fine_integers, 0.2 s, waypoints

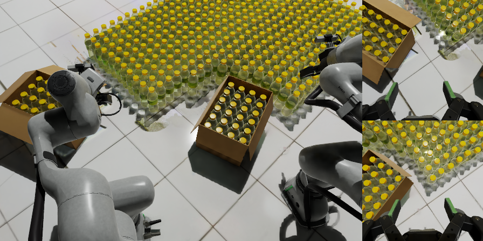R 344 -437 382, 46 -1 -89, 0 -100 1, 91. L 349 432 383, 49 -1 -87, -2 -100 0, 91. Camera -321 247 1191, 55 -12 -82, -19 -98 2
34447,-43670,38237,30396,-25,7450,9080,34913,43170,38348,30321,-356,7903,9080

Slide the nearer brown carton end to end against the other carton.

34608,-43437,38144,30478,205,7341,7952,34779,42518,38262,30403,-118,7790,7992
